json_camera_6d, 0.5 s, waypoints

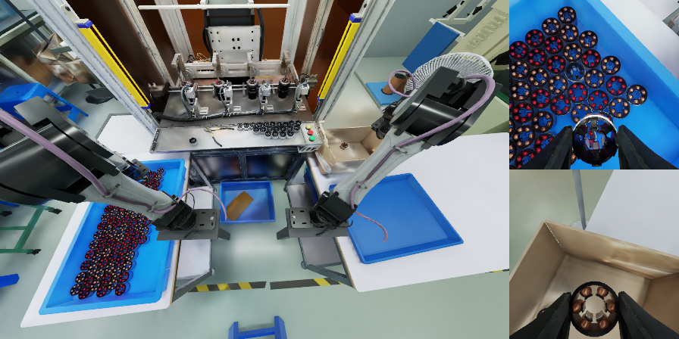R 614 -174 673, 56 8 82, 49 76 -42, 34. L -501 24 601, -50 8 86, 57 -72 40, 32. Camera 565, 1 -47 -88
{"right": {"position": [0.614, -0.174, 0.673], "rotation": [0.663, -0.639, -0.390, 0.493, 0.765, -0.415], "gripper": 0.034}, "left": {"position": [-0.501, 0.024, 0.601], "rotation": [-0.655, -0.686, -0.315, 0.566, -0.723, 0.397], "gripper": 0.032}}

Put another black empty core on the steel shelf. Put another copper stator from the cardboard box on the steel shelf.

{"right": {"position": [0.401, -0.180, 0.639], "rotation": [0.427, -0.861, -0.276, 0.828, 0.495, -0.262], "gripper": 0.028}, "left": {"position": [-0.374, -0.134, 0.624], "rotation": [-0.510, -0.843, -0.171, 0.788, -0.537, 0.300], "gripper": 0.027}}
